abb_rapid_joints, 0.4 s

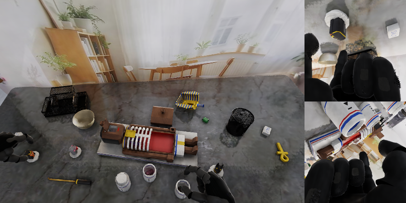R joints -73 -27 -3 -109 -7 2 -68, 282 -116 116, 26 95 -18, -96 27 5, 32, tips -18 -129 217, -4 -163 201, -6 -114 116, 1 -118 100, 4 -112 83. L joints 70 -13 -26 -69 25 -17 35, 415 479 68, 6 -49 -87, 99 11 0, 48, tips -27 138 199, -17 193 193, -14 134 98, -5 130 90, 3 129 80. Camera 93 -19 711, 66 1 -75, -1 -100 -2
T_ROB_R: MoveAbsJ [-72.5,-26.5,-3.0,-108.6,-7.1,2.4,-68.2], vmax, fine, tool0;
T_ROB_R: g_MoveTo 32.4;
T_ROB_R: Set_thumb [-17.7,-129.1,216.9];
T_ROB_R: Set_index [-3.7,-163.4,200.9];
T_ROB_R: Set_middle [-6.0,-114.4,115.8];
T_ROB_R: Set_ring [1.1,-117.7,99.8];
T_ROB_R: Set_little [4.0,-112.4,83.0];
T_ROB_L: MoveAbsJ [70.3,-12.7,-25.8,-69.3,25.0,-17.0,34.5], vmax, fine, tool0;
T_ROB_L: g_MoveTo 48.1;
T_ROB_L: Set_thumb [-27.3,138.1,199.3];
T_ROB_L: Set_index [-17.1,193.3,192.9];
T_ROB_L: Set_middle [-13.6,134.2,98.0];
T_ROB_L: Set_ring [-4.9,129.6,90.4];
T_ROB_L: Set_little [3.1,128.5,80.1];

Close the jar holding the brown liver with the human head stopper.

T_ROB_R: g_MoveTo 35.6;
T_ROB_R: Set_thumb [-16.9,-129.8,216.7];
T_ROB_R: Set_index [-3.6,-163.3,200.9];
T_ROB_R: Set_middle [-5.9,-114.4,116.0];
T_ROB_R: Set_little [3.9,-112.5,82.9];
T_ROB_L: MoveAbsJ [68.8,-17.8,-25.2,-61.0,29.4,-21.9,36.8], vmax, fine, tool0;
T_ROB_L: g_MoveTo 50.5;
T_ROB_L: Set_thumb [-27.1,138.3,199.3];
T_ROB_L: Set_index [-17.0,193.1,192.9];
T_ROB_L: Set_middle [-13.5,134.2,98.1];
